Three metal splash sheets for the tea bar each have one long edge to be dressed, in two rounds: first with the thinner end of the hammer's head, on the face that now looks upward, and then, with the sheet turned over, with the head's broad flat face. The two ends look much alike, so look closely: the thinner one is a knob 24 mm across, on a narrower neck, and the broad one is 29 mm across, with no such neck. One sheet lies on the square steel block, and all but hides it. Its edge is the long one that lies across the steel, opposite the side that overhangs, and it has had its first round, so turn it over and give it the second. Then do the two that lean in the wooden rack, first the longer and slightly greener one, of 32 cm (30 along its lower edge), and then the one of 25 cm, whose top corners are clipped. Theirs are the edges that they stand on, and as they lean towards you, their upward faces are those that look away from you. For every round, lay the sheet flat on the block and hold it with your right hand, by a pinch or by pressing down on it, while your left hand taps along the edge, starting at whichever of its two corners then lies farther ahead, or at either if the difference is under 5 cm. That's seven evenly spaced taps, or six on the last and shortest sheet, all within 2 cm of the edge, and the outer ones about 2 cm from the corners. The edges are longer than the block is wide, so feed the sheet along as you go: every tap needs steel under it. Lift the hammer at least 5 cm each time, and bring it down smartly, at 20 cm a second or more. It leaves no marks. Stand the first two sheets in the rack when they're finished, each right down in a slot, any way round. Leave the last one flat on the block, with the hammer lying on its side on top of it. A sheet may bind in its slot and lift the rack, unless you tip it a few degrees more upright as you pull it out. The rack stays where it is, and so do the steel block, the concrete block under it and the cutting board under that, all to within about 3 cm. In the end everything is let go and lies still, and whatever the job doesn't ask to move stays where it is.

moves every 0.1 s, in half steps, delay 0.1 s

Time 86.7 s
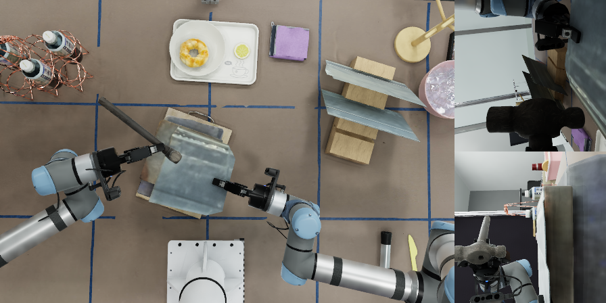C587 R493781241406500533500600500005 L461751265594518529478597509022

L518476507
L510482505
L506486504
L504486504
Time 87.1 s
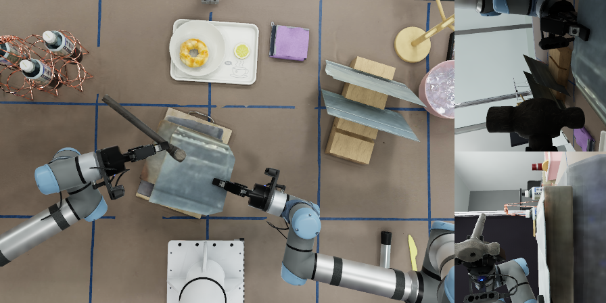C587 R493781241406500533500600500005 L464750266594519529478597509022

L502486504
L502488502
L500490502
L500494502
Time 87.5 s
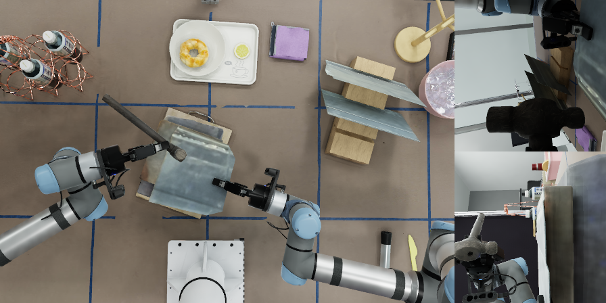C587 R493781241406500533500600500005 L464748266594518529478597510022

hold
hold
hold
hold
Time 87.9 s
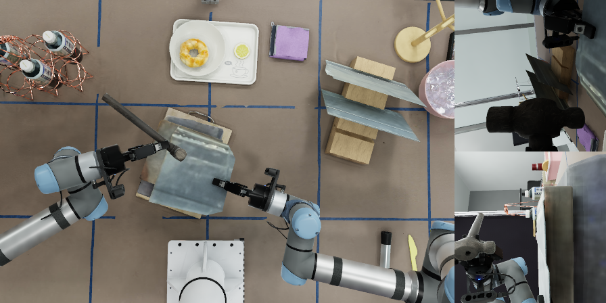C587 R493781241406500533500600500005 L464748266594518529479597510022

hold
R500496500 L500504500498498502490
R500494500 L500506500
R502488506 L500506506
R505482512 L501506510496498504490
R510484527 L501506514494498504490
R515486543 L503504518492498505490
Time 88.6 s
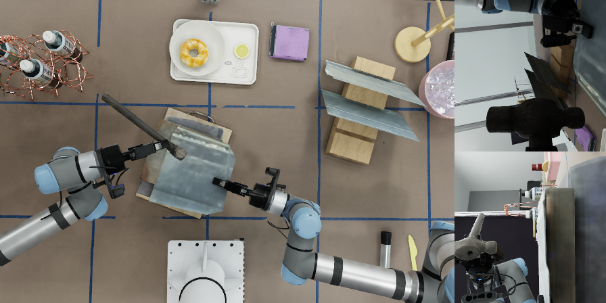C587 R493780242406500534500600500005 L464748267594519530478597509022

R518490557 L501500520494500504490
R522494565 L503500518494500502490
R520496565 L501500514
R520498561 L501500510
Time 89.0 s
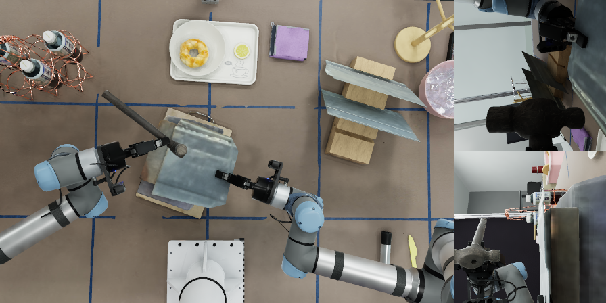C587 R496779248406500534500600500005 L464748269593521529476597506022

R513502547 L500500506
R508508534
R503512520
R501512510
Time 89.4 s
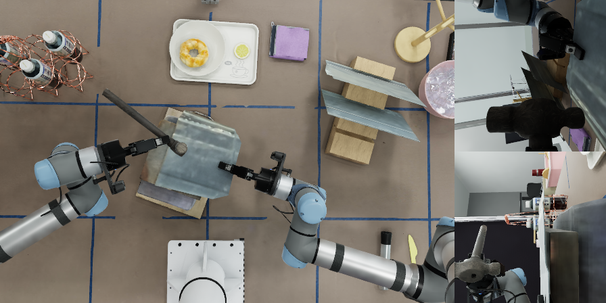C587 R498780254406500534500600500005 L464748270593522529476597505022

R500510504
R500506502
hold
hold
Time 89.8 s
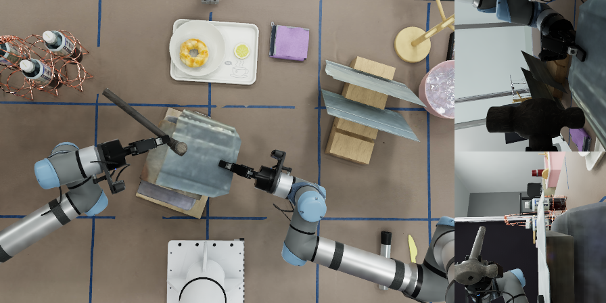C587 R498781255406500534500600500005 L464748270593522529476597505022

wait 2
L481540491
L463580484
L424664473
L391734461
